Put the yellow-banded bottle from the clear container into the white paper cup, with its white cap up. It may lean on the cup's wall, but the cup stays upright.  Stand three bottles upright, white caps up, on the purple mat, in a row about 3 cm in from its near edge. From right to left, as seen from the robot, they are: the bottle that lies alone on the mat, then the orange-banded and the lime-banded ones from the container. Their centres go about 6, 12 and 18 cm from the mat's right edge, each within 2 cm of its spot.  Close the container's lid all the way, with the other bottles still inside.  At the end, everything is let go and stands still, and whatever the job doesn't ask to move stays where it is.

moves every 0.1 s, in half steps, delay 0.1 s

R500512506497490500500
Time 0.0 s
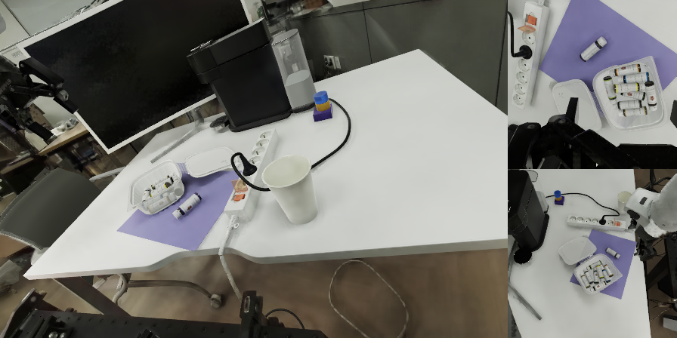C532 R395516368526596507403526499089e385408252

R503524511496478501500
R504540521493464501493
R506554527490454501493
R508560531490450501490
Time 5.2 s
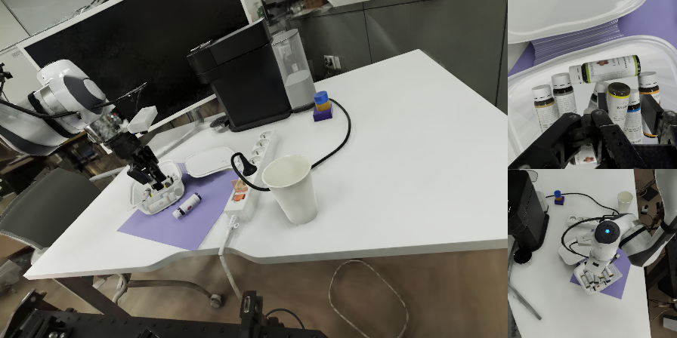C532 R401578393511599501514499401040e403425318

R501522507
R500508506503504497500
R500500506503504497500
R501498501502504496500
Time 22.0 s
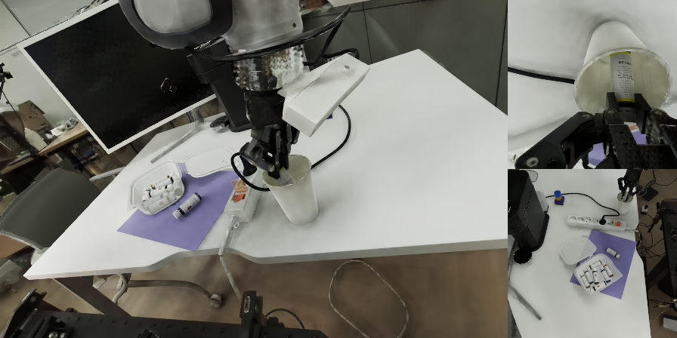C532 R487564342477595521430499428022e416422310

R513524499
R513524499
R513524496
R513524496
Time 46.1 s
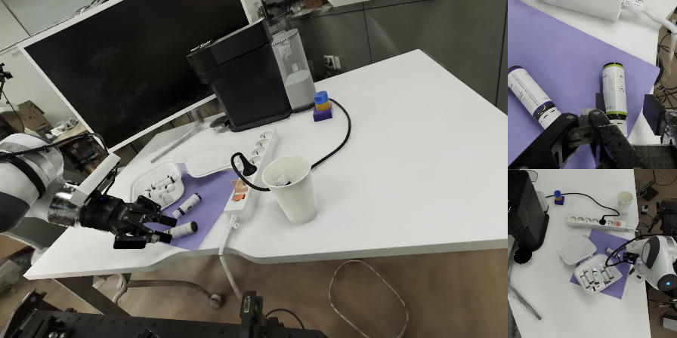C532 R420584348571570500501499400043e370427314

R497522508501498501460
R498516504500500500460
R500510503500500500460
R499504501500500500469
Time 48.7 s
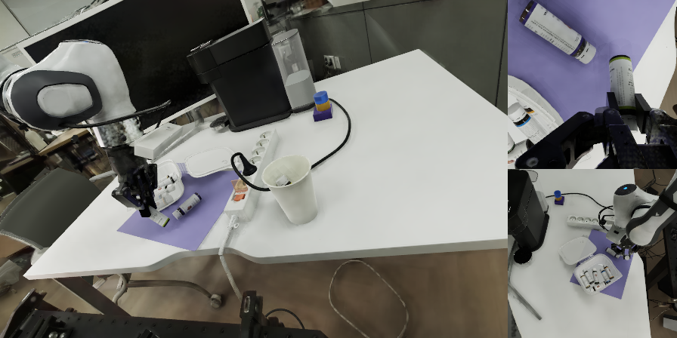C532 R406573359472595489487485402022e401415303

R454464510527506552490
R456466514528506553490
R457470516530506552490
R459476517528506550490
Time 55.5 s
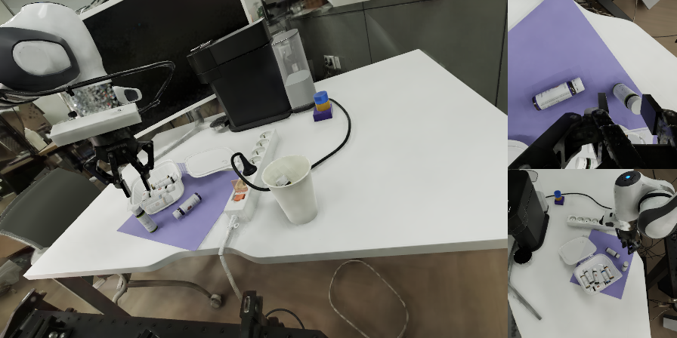C532 R409560360486598485407482468040e399410290

R515532516492548483500
R514534514499550484500
R514534517509550486500
R512536516514548486500
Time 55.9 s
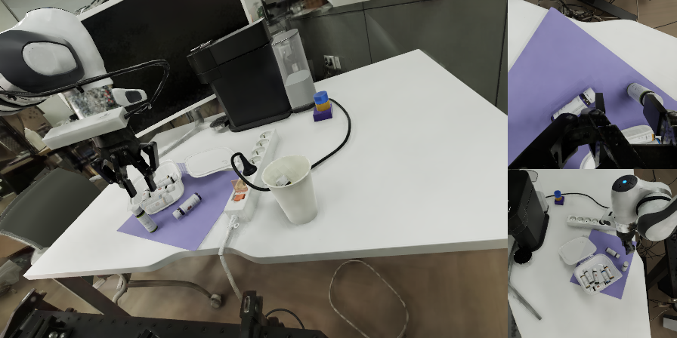C532 R411561361490598484401489494044e400411292

R510536510519548488500
R507536507522548488500
R504534507522548488500
R503532506523548489500
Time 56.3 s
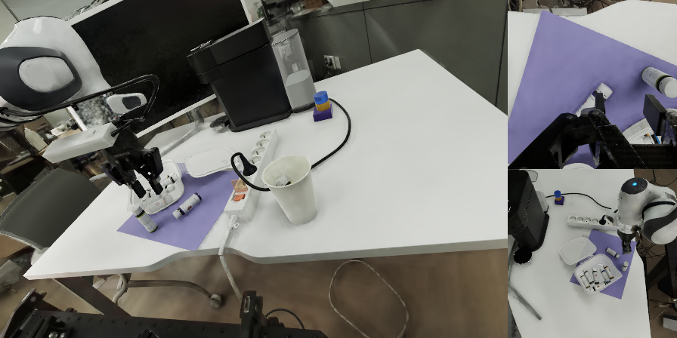C532 R413565362494600495402495518044e400411293

R503530506524548488500
R504530507524548488500
R506530506524548488500
R506532506523548489500
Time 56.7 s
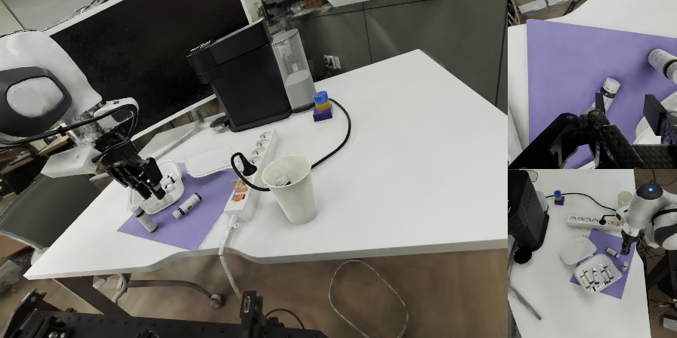C532 R414567362501600507409498542044e399411293

R506532506523546489500
R506532506522546488500
R504532507519540488500
R505530509516534488500
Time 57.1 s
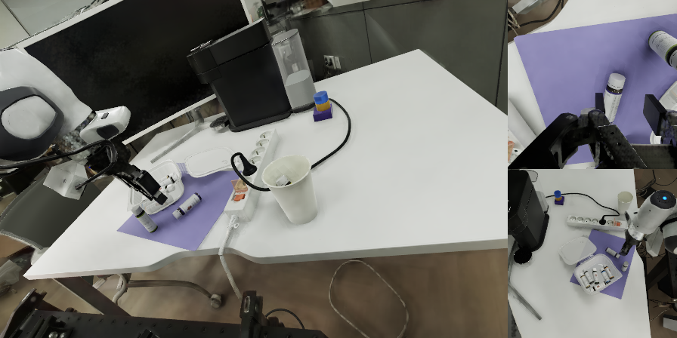C532 R414570362508598517423496563044e395412297

R511524509512522489500
R517518509506512492500
R518514508504504493500
R520510509503502494500
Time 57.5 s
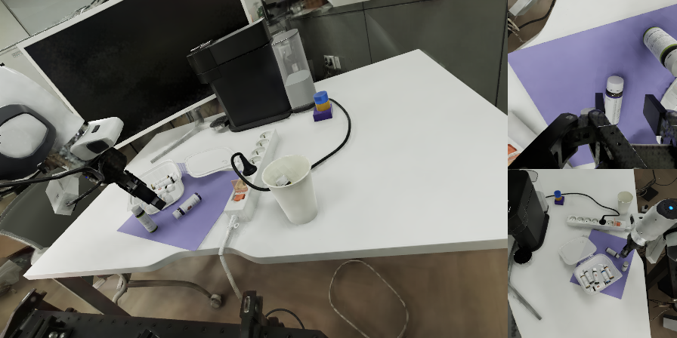C532 R413572362513597520431494572044e389414301

R517508509
R515508507
R513510507
R508508506
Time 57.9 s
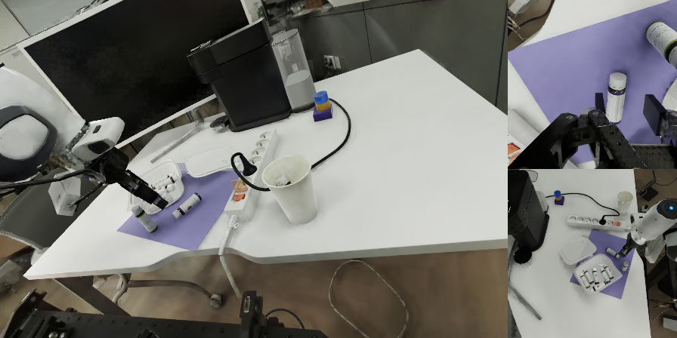C532 R415572362514597521432494573044e389415302

R506506506
R501502507
R498500504
R497498503
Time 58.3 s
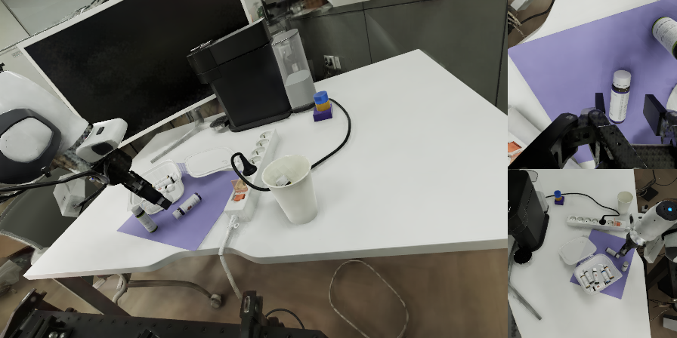C532 R416573363516596521432495573044e388416304

R494498500
R496498498
hold
hold
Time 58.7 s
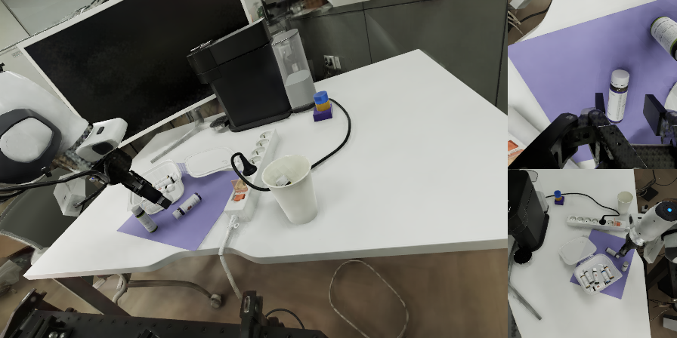C532 R416573363516596521431495572044e388416304

hold
R500522506
R502546514
R507564519
R514576520
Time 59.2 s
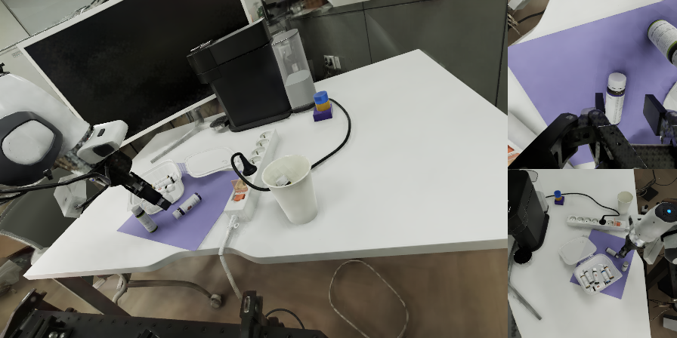C532 R415575364515596522431495572044e389418306

R515578519
R512576519
R507558516
R504538513
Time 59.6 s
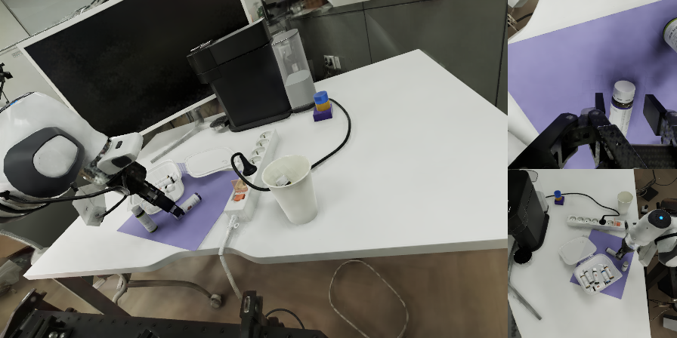C532 R417584366516596521430496571044e390424316

R500522508
R498512507
R496506504
R497506503
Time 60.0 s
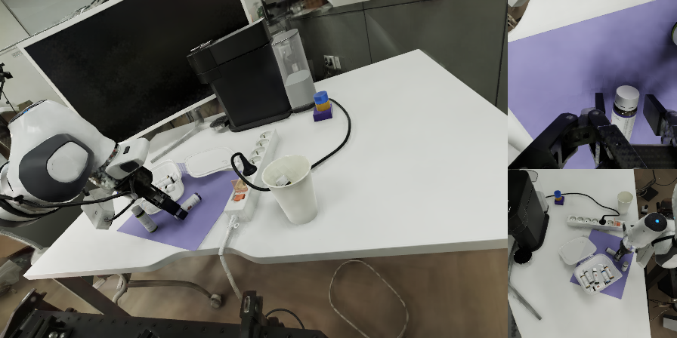C532 R417587367516596521430496572044e390428320

R499506501501502504460
R500504500500500503460
R500504500501500501460
R500502500500500500469
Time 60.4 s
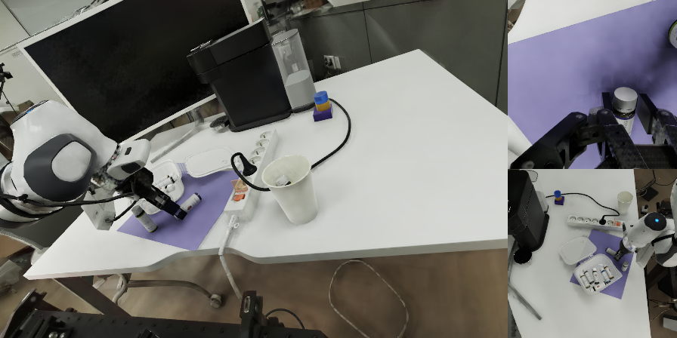C532 R417587367515597521431495572027e392428321

R497500500500500500477
R497500500500500500478
R496470498490496507478
R497442497478494512490
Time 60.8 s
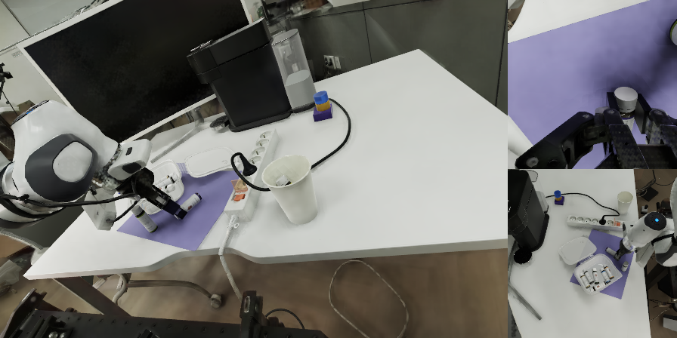C532 R417587367515597522431494572022e393427320

R500432489467490520490
R506426480458486526490
R513428473457484527490
R519436468455482529490
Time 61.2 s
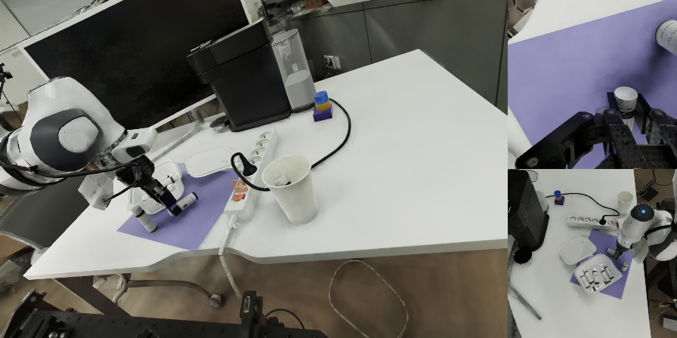C532 R416583367505600506429499571022e400422313

R514448465455482529490e546478453
R504456466454484533490e537494478
R498462469454484533490
R499464470452484534490
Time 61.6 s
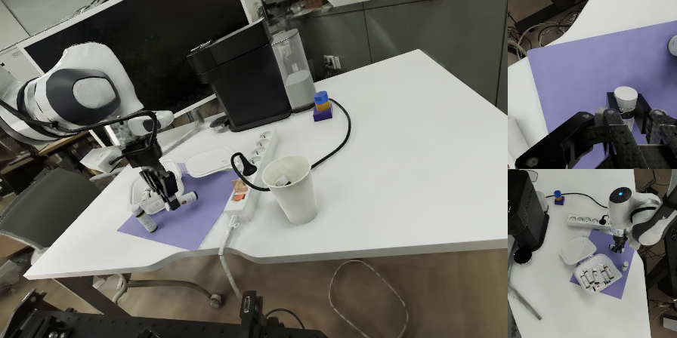C532 R420577362492598483424505565022e408418306

R496470476454484536490
R493478479452486537490
R492482480454486538490
R493484481454488538490
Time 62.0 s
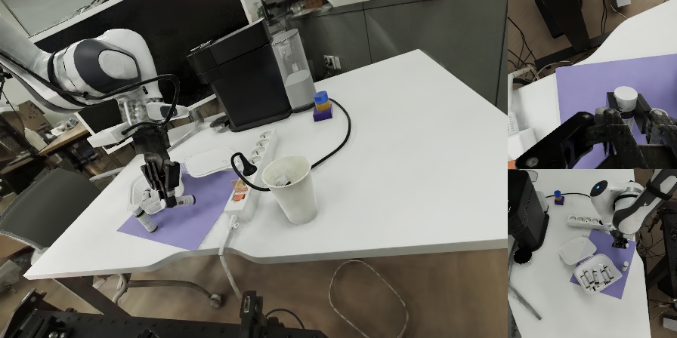C532 R422572356482590460419509558022e413421309

R495484483452488540490
R498482483451488538490
R500482483451486538490
R503482483452486537490
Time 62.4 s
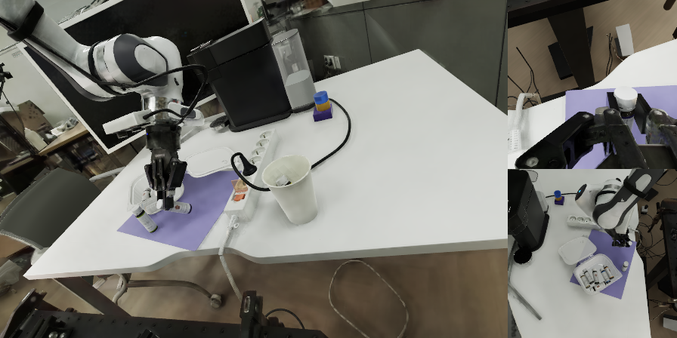C532 R422569352471574439415509552022e418429317

R506482483452484537490
R509482483451484536490
R510482485451484536490
R512482486451486536490
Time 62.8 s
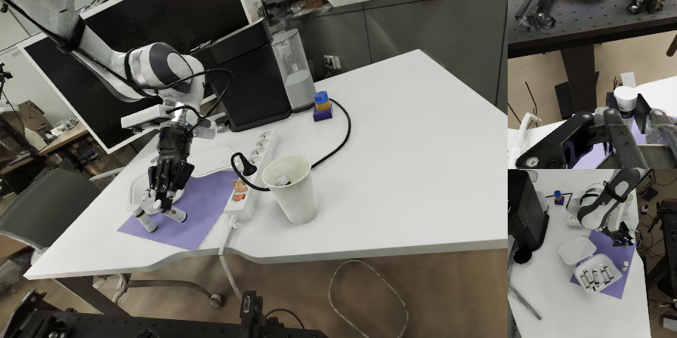C532 R422567348465553422411507544022e424441326

R507500493461488529490
R504514502471490525490
R501520504478492518490
R498514507484494515490
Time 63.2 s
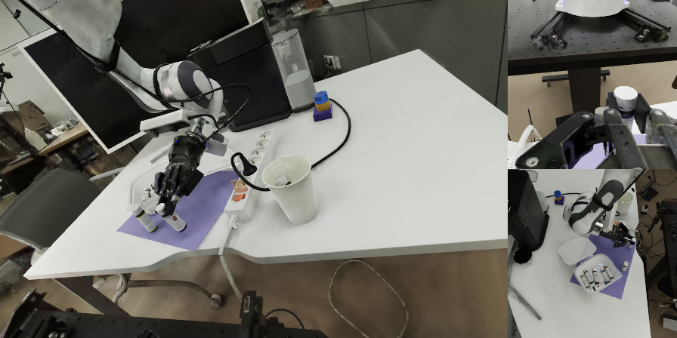C532 R424569346464534413408504540022e428455332

R498504507488494511490
R500500508493494510490
R500496508494494508490
R498498507496494507490
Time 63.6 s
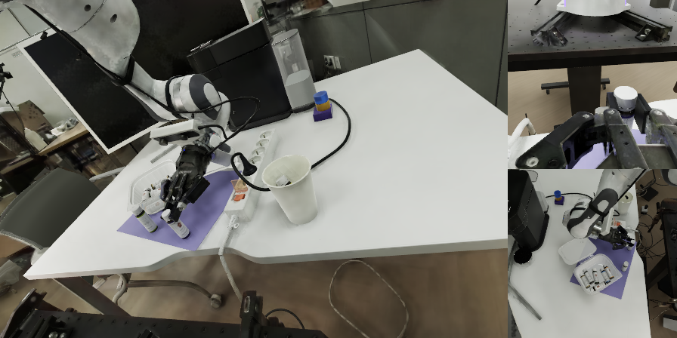C532 R424573346463529412408502539022e429462335

R497500506496494507490
R497500503497496506490
R497500503497496506490
R497500503498496504490
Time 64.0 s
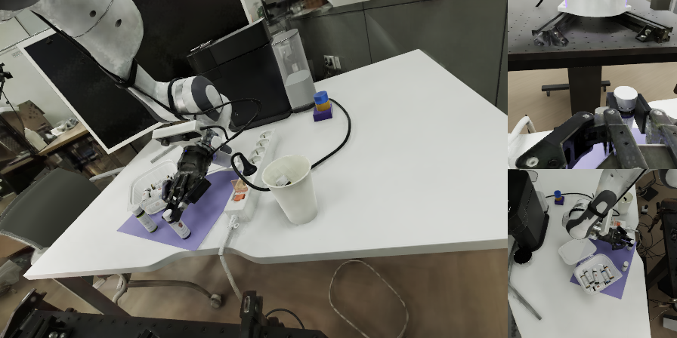C532 R424574346463527411408502539022e429464336

R497500503498496504490
R497500503498496504490
R497500503498496504490
R497500503
R496500501
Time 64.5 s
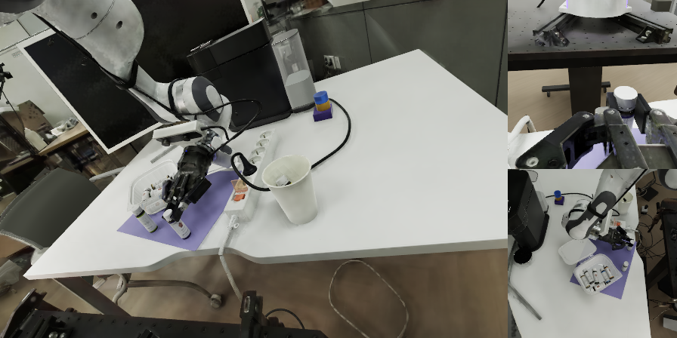C532 R424574346464526410407502538022e429465336

R496500501
R496500501
R496500501
hold
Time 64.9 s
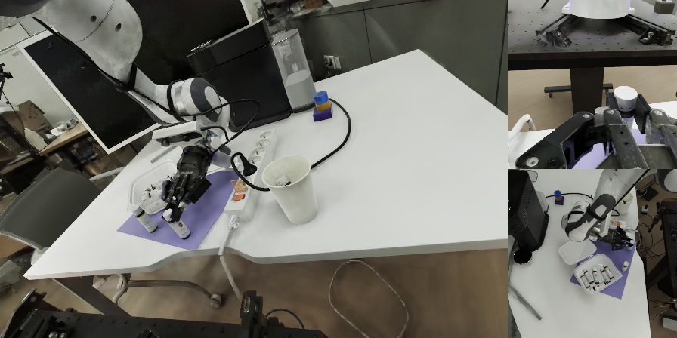C532 R424574346465525410407501536022e427465337

hold
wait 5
R499500501501502501517
R499498501500502500517
R499500501500502500517
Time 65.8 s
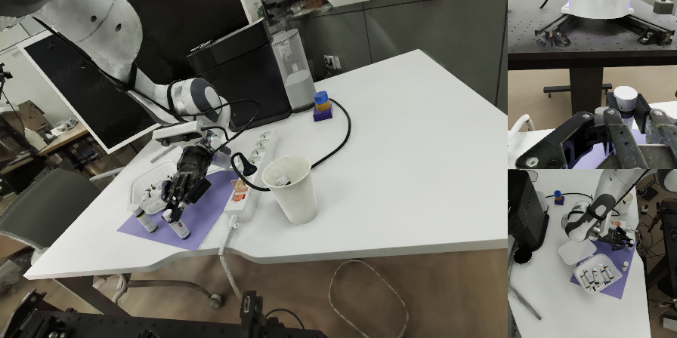C532 R423574347465525410407501537026e427466337

R500498500500500500510
R507476510
R511454520
R511420520
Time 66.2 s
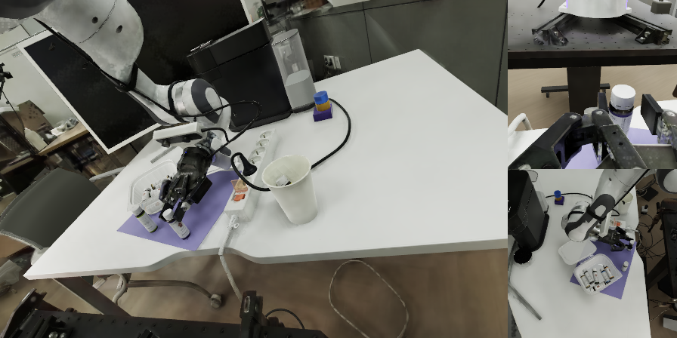C532 R423574347464526410407500537039e427466337

R510390516
R500394517507506490500
R488406520516512479500
R480436519522520468500
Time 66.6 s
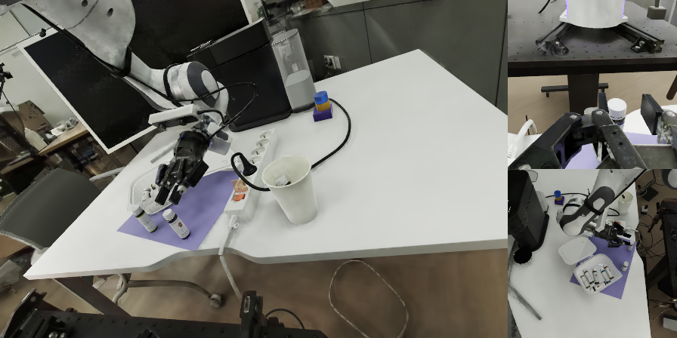C532 R424565352463528411408500539039e427461336

R474462516526524461500
R470480512528526457500
R470488506527526455500
R470490506527528455500
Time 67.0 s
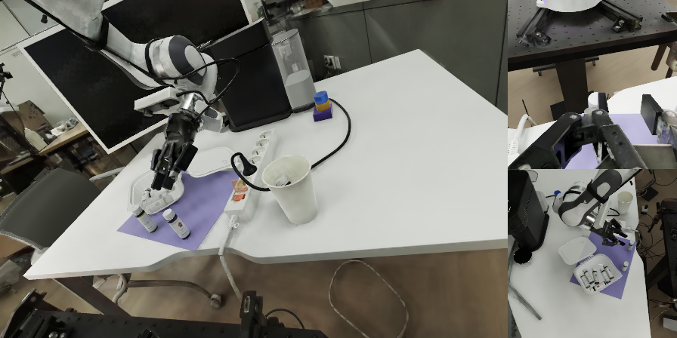C532 R422561359459546421414508550039e425449331

R470490506527528455500
R470490506528528454500
R470490506528526454500
R469488505528526454500
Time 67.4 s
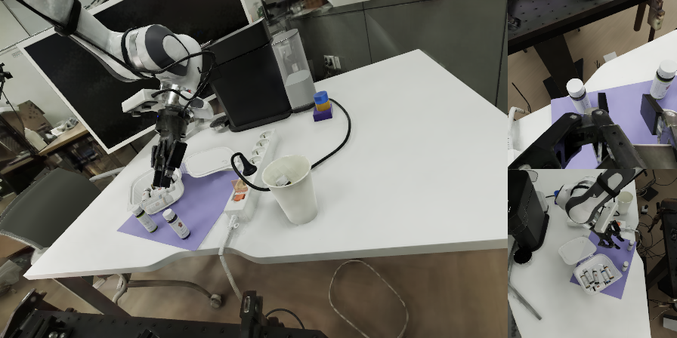C532 R418563365460565435424516563039e421438325

R470488503528526454500
R470488503529528455500
R473490504529528455500
R473490504529528455500
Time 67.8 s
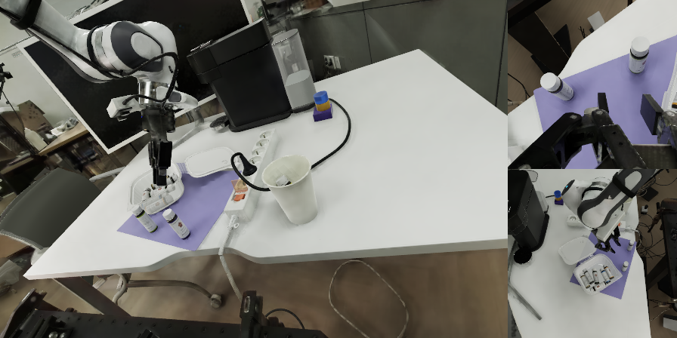C532 R415565371467581452437520575039e414428318

R473490504529528455500
R472494505531528457500
R472496508531526457500
R476502509526524461480
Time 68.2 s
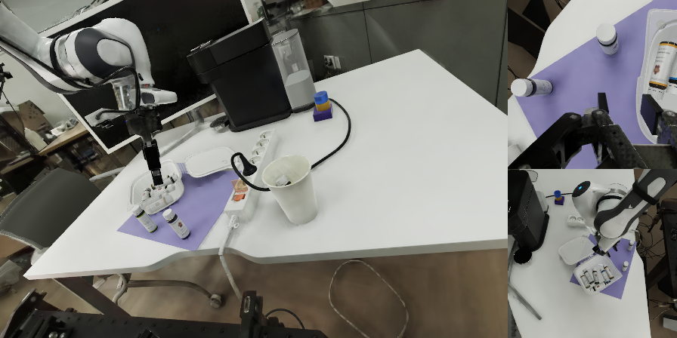C532 R411566377479593470453518587039e407422312

R480504508521518464480
R484506507516514471483
R489506505513510473493
R496500496508506482500
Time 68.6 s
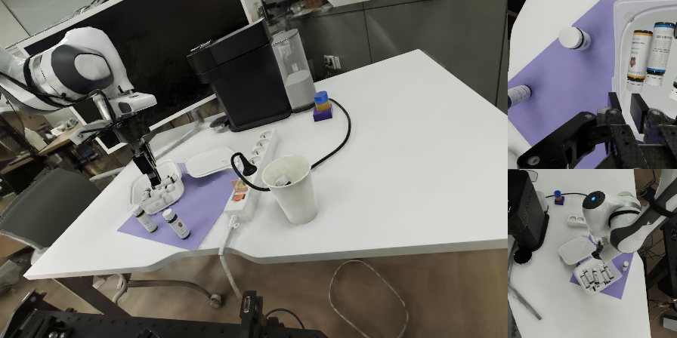C532 R407569381491598482466514593019e402420310

R499500496507504485488
R499500496506504486488
R500502497506504486490
R494504497505504487500
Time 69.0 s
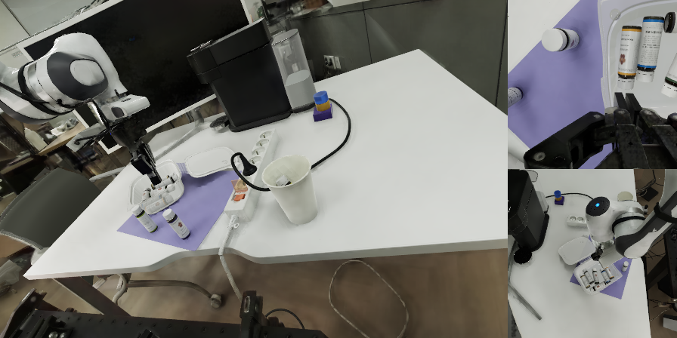C532 R406570384496599486470512595007e401420311

R493506498505502487500
R493508498505502487500
R497508494504500490500
R499506490502498493500
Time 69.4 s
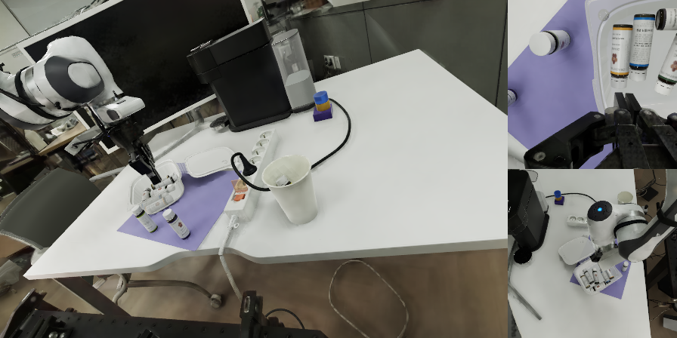C532 R405570385500599489473510596007e399420311

R502504487500498494500
R503502486500498494500
R502500487500498494500
R502500487500496494500
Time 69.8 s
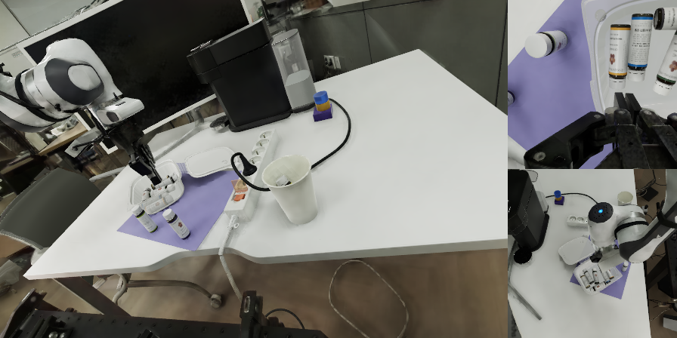C532 R405571386500599490474510596007e399421312

R499500487
R499498490
R500496494
R500494497
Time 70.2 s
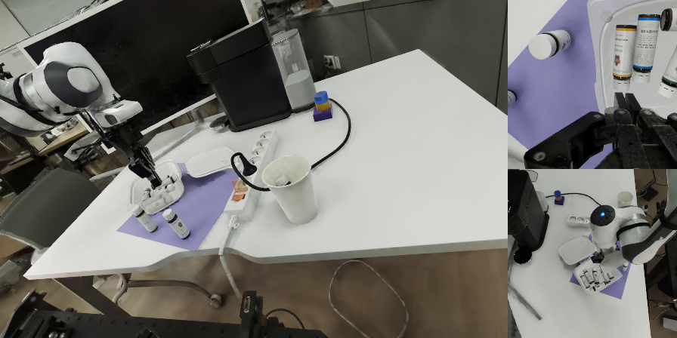C532 R405572384502599490473511596007e398421312

R501492499
R501492499
R501494499
R500496497
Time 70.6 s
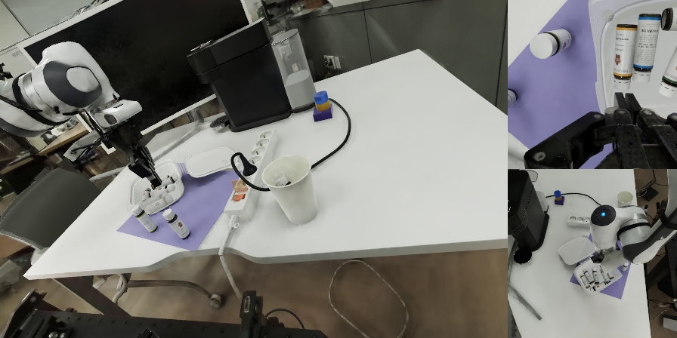C532 R405571384503599490473510596007e398420311

R500498497
hold
hold
hold
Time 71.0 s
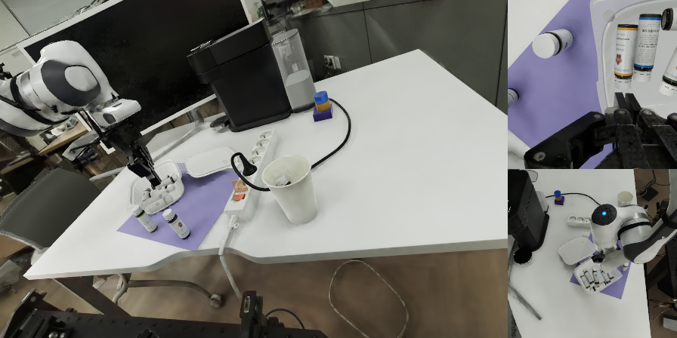C532 R405571384503599490473510596007e398420311

hold
R484518498
R468536495
R459552495
R456564497
R467566501
R480562505
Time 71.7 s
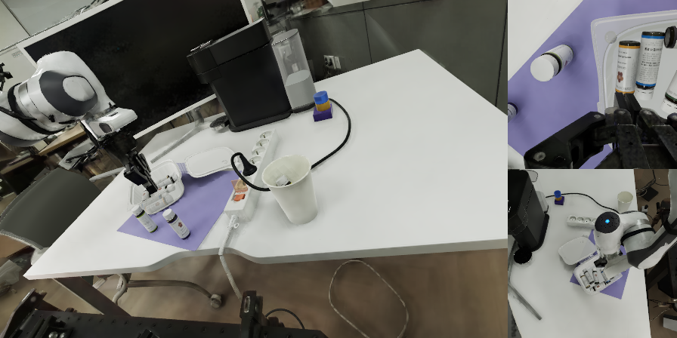C532 R400575382503599490472510595007e397421313

R491558508
R497554511
R498542513
R500534514
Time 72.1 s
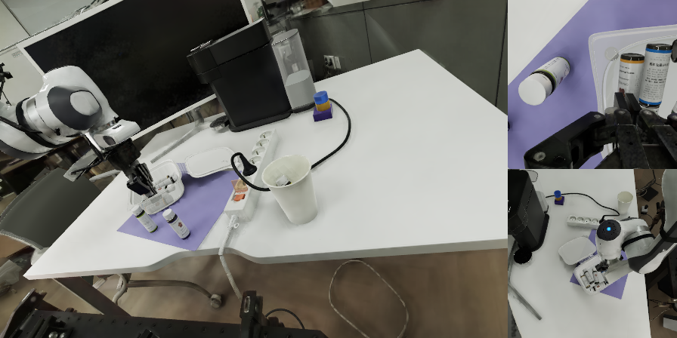C532 R398581381503599490472510595007e396424316

R501526513
R500522511
R500522517
R498522521
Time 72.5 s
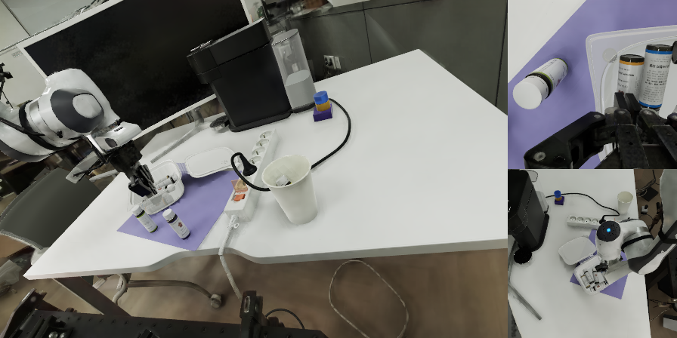C532 R398582381503600490472510596007e396425318

R497522525
R497520525
R495520524
R495518524
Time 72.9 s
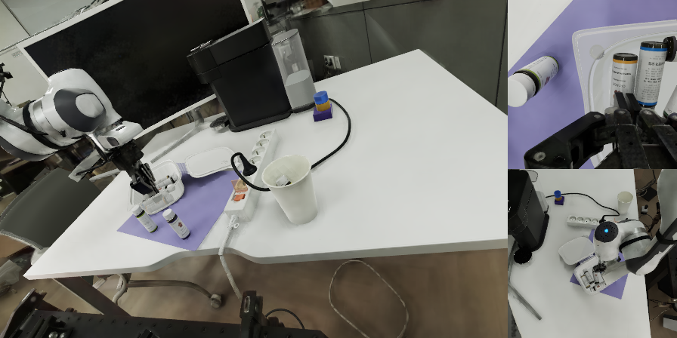C532 R398582384503600491472509596007e396426319

R495518518
R495518513
R496502507
R497484503494502500500
